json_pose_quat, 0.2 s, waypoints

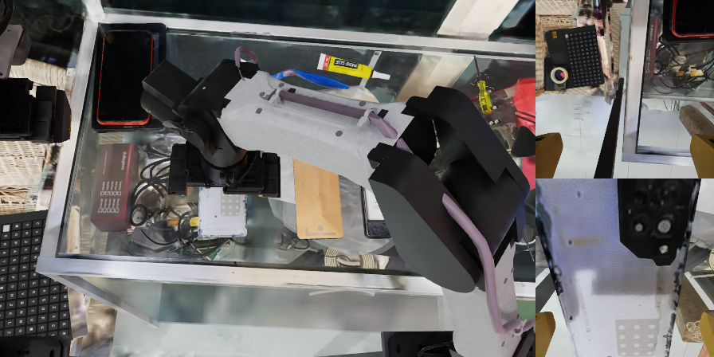R 241 8 13, -3 -1 -100, -2 -100 1, 93. L 266 253 147, 15 0 -99, 1 -100 1, 81. Camera 2 1 707, 34 -7 -94, -2 -100 7
{"right": {"position": [0.241, 0.008, 0.013], "rotation": [0.005, 1.000, -0.008, -0.014], "gripper": 0.093}, "left": {"position": [0.266, 0.253, 0.147], "rotation": [0.002, 0.997, 0.005, 0.078], "gripper": 0.081}}

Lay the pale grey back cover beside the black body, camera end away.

{"right": {"position": [0.240, 0.006, 0.003], "rotation": [0.014, 1.000, -0.008, -0.017], "gripper": 0.094}, "left": {"rotation": [0.002, 0.997, 0.006, 0.077]}}
